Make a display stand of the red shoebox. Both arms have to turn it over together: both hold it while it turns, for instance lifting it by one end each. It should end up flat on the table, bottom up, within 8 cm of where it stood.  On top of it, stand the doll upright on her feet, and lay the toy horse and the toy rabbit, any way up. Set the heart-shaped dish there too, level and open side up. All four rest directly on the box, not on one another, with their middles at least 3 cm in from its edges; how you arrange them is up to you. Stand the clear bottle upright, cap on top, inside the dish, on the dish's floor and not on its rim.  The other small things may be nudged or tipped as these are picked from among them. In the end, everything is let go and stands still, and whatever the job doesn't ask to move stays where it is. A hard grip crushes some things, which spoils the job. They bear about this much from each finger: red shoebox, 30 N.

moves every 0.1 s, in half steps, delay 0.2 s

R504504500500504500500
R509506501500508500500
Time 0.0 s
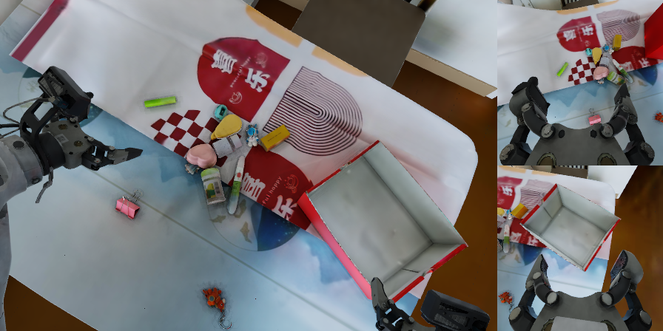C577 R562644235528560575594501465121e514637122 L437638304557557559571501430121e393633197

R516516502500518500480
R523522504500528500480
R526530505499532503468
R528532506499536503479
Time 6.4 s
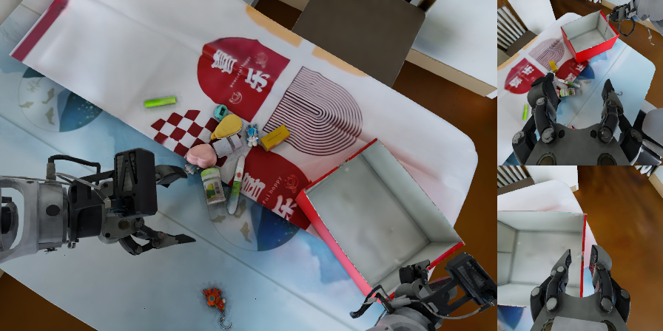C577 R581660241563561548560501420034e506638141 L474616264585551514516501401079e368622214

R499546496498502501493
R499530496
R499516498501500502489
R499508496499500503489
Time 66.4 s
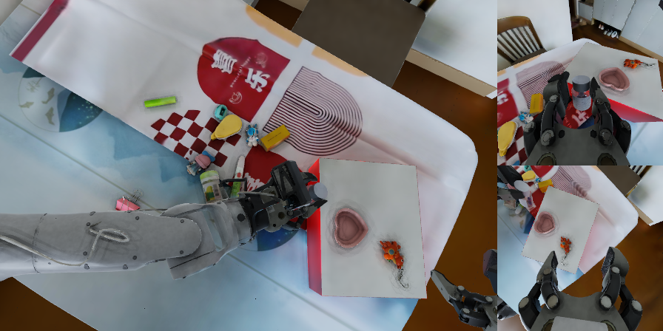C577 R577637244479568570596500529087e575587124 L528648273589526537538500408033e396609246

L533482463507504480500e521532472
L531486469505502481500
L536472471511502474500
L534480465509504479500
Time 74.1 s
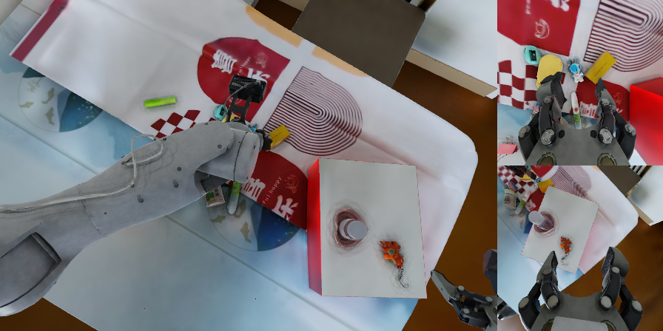C577 R577637244479568570596500529087e575587124 L498675311519588543596493474055e417606247

L497500510
L500500504
hold
hold
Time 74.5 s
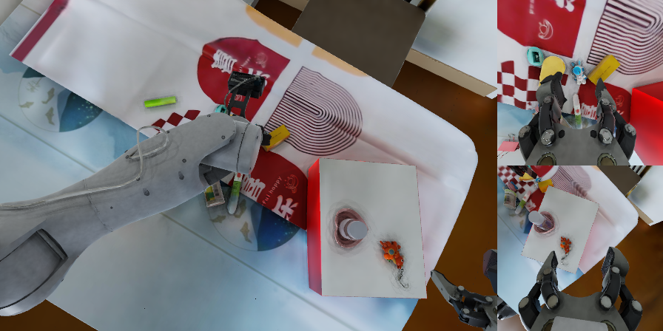C577 R577637244479568570596500529087e575587124 L497676313516590542597494476055e420604247

hold
L498512505502498499494
L495524510504498499494
L496536512502498499489
L500540515500498500489
L503536514500498500489
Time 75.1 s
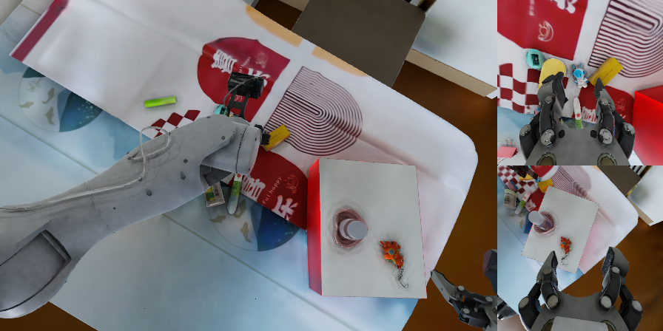C577 R577637244479568570596500529087e575587124 L497679315516589543597494476049e421605246

L504530516500498500494
L504524511
L504516509
L502506506500498500494
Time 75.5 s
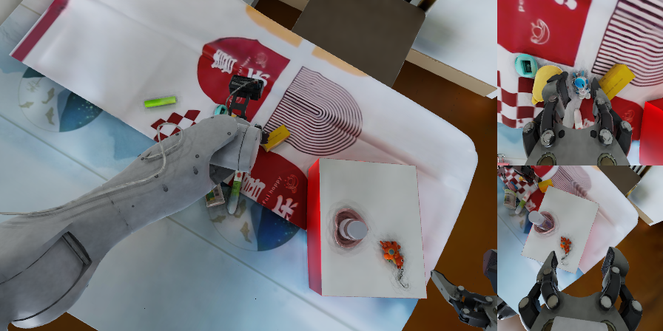C577 R577637244479568570596500529087e575587124 L497687318516589543597494477037e429604244

L501500502500498500494
L501498502500500500489
L499500503502500499489
L501498502502500499489
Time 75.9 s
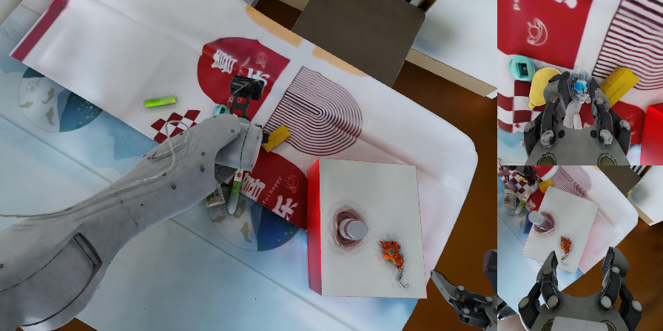C577 R577637244479568570596500529087e575587124 L497688318516589543597494477030e432602243

L498500501500500500494
L496502501500500500494
L496492501500500500494
L499484503500500500504
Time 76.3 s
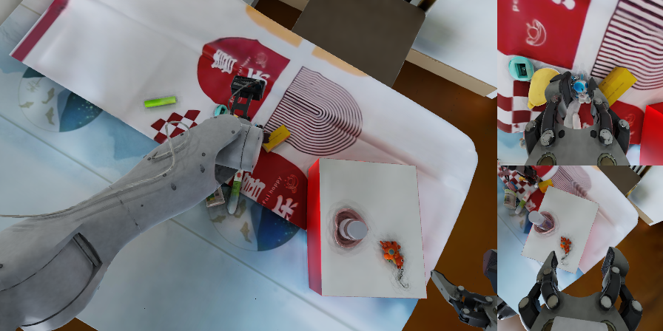C577 R577637244479568570596500529087e575587124 L498688318516589544597494477028e431603243

L502464499
L503448497
L520434492502508499500
L533430480502514499500
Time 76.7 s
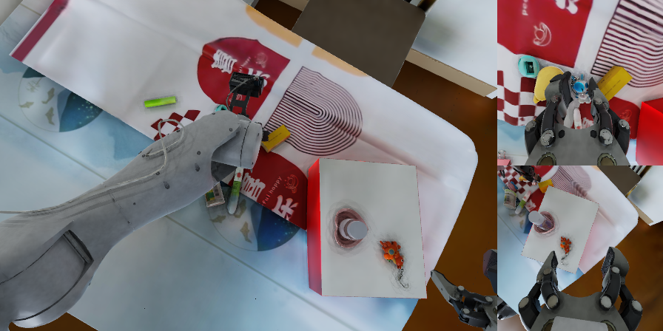C577 R577637244479568570596500529087e575587124 L497683318516589543597494478028e428603245

L558430468502520499500
L570438459502524499500e519490499
L571450457502524499500e526494494
L567460456499522498500
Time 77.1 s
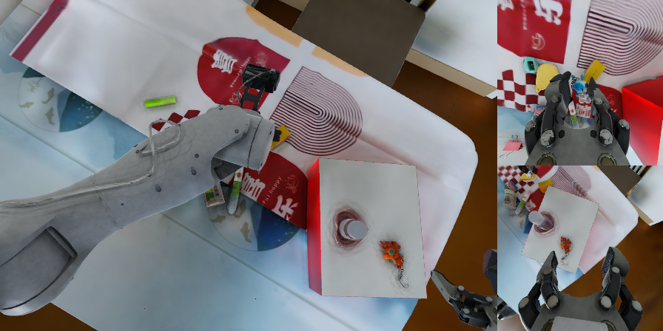C577 R577637244479568570596500529087e575587124 L505670314519589542594495468028e425601248

L560466461499520498500
L538476476501512497500
L538482472500514500500
L548482464501518502500
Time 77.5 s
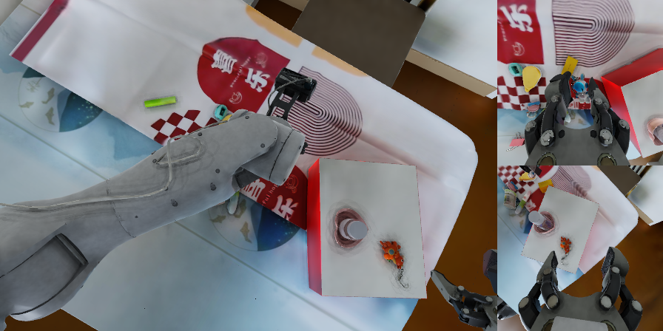C577 R577637244479568570596500529087e575587124 L518661305527588538588493454028e431598247

L562472456502520499500
L538482472500512500500
L535488473500512500500
L547486462500518500500
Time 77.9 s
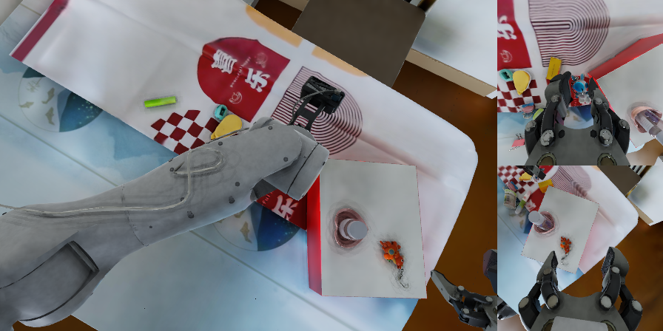C577 R577637244479568570596500529087e575587124 L526658299530589535583494445028e435596246

L562480450500522500500
L540486469500512500500
L537492473500510500500
L541494467500514500500
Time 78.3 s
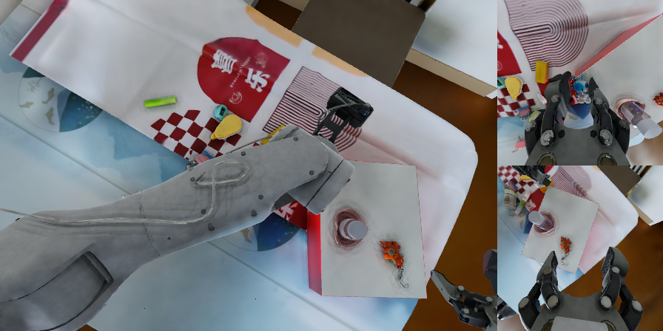C577 R577637244479568570596500529087e575587124 L535656292534589532577494436028e441593243

L549488461500516500500
L530492477502510499500
L521502483502506499500e518498484
L521510483500508500500
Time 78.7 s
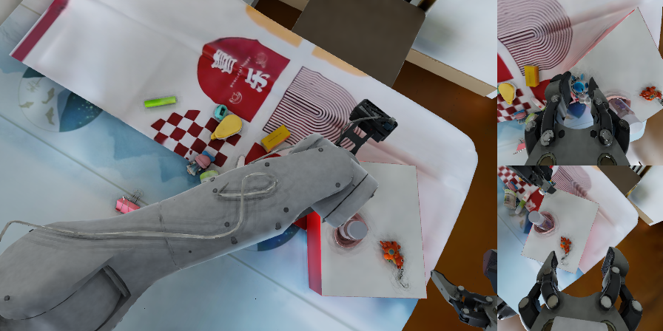C577 R577637244479568570596500529087e575587124 L542654286536589528570494429028e447591240

L523512478497508499500
L515506488
L507506495
L505510496
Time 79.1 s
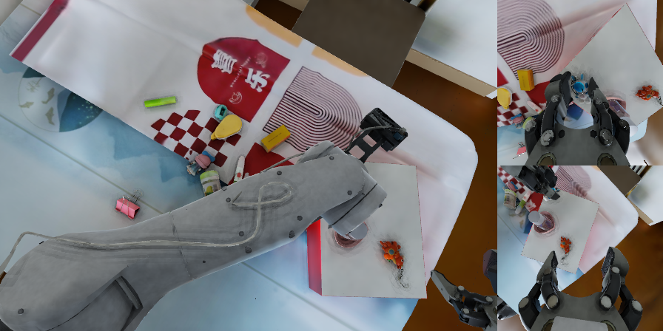C577 R577637244479568570596500529087e575587124 L545656284537589527568494427028e450590237

L505512496
L505514496
L504510494
L502508495
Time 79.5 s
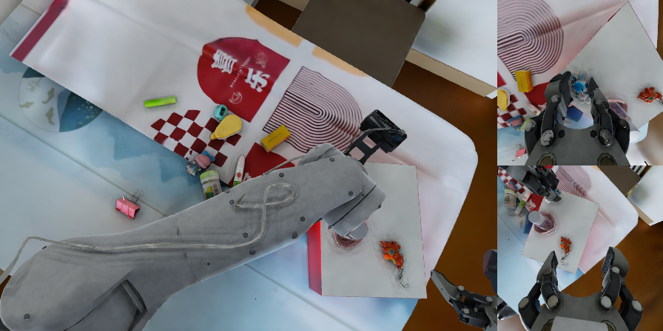C577 R577637244479568570596500529087e575587124 L546658284537589527567494426028e451590236

L505508496
L503506497
L502502495
L503498497
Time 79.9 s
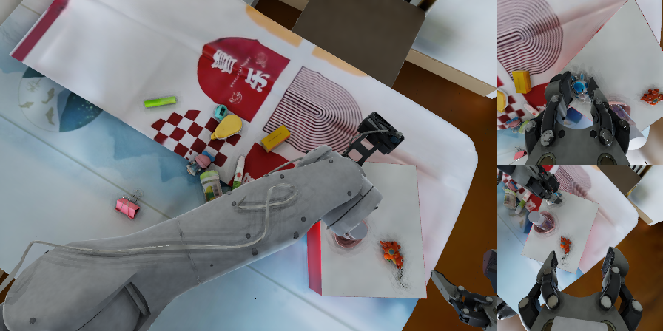C577 R577637244479568570596500529087e575587124 L546661284537589527568494427028e452590235

hold
hold
hold
L500502500500500500522
L502500499500500500522
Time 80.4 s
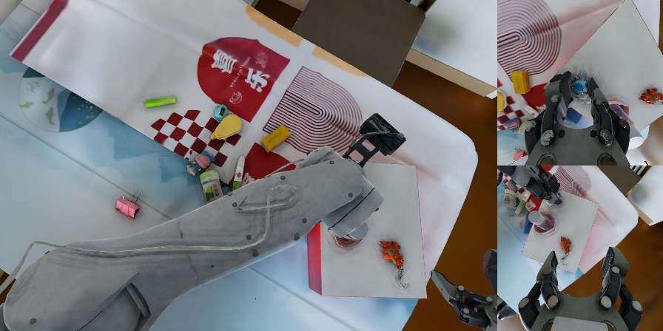C577 R577637244479568570596500529087e575587124 L546660283538589527567494426028e452590235

L502500499500500500515
L503498497
L504498499
hold
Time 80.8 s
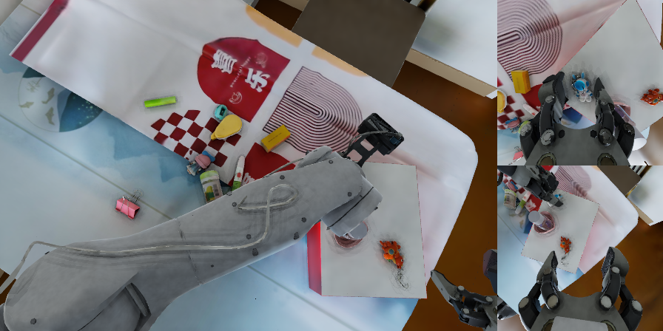C577 R577637244479568570596500529087e575587124 L546660283538589527567494426049e452590235

hold
L501486497
L499476496499502503500
L479468502498502505500
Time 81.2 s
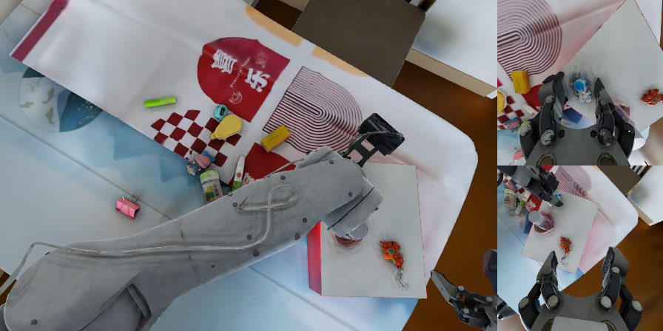C577 R577637244479568570596500529087e575587124 L546659283538589526567493426049e451590236

L464462508497500508500
L445478513497502510500
L431496516495502510500
L441506515497500508500
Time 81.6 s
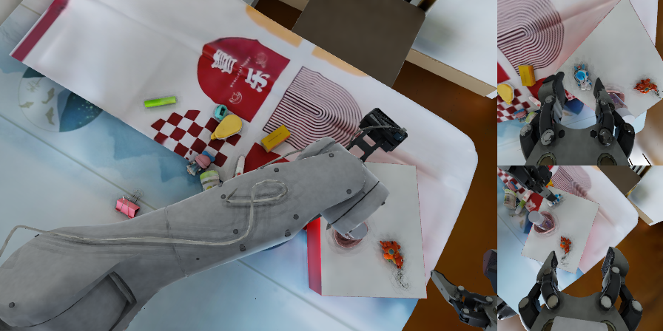C577 R577637244479568570596500529087e575587124 L542653283534591524566494425049e447590240

L444516516497500508500
L438522512497502508500
L426528519497500508500
L449522514496500506500
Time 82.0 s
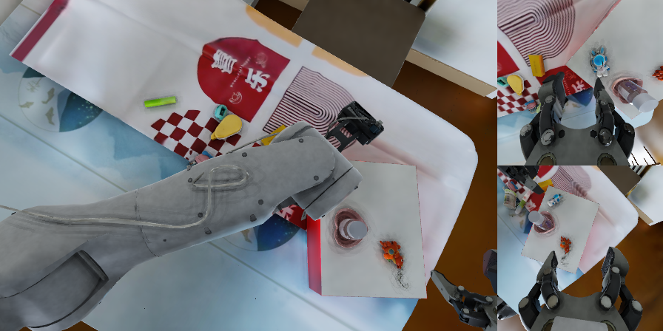C577 R577637244479568570596500529087e575587124 L528654286529593521566496425049e437593246

L451520511496500506500
L439522513497502508500
L424530519497500508500
L449522512498500505500
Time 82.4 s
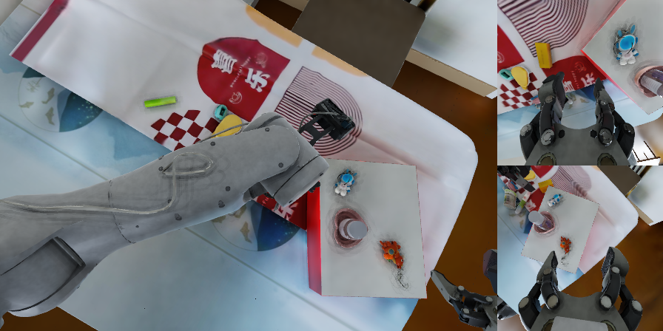C577 R577637244479568570596500529087e575587124 L517658288525595518565497424049e429596249

L451520511496502506500e467496515
L441522513495502509500e460492518
L424526526497500510500
L449518514498500507500
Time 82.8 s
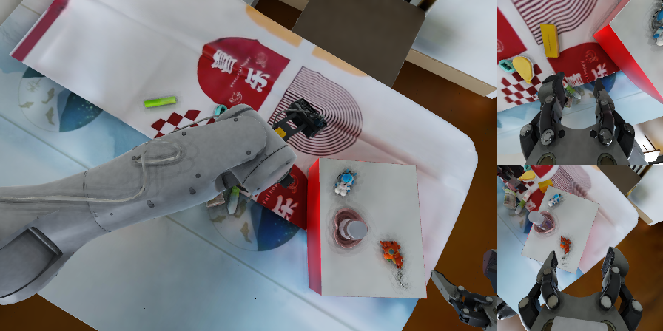C577 R577637244479568570596500529087e575587124 L508662290522596515564497424049e422597251

L451520511498500507500
L440522511496502506500
L423528517495500509500
L447520512497500508500
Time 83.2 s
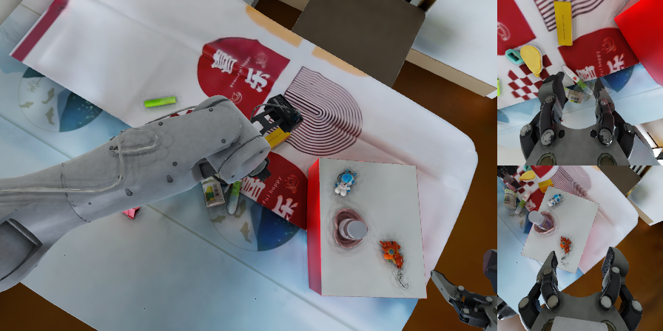C577 R577637244479568570596500529087e575587124 L495666293517598513564499423049e414597253

L452518510498500505500e472488511
L441522513496500506500e464486512
L425524523497500510500
L450516515498500507500
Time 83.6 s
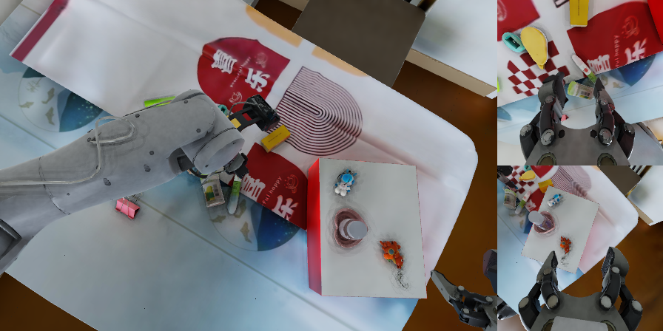C577 R577637244479568570596500529087e575587124 L484671295513599510563499423049e407597255

L457516511498500505500
L460516507498500505500
L461516509
L468514506498500505500
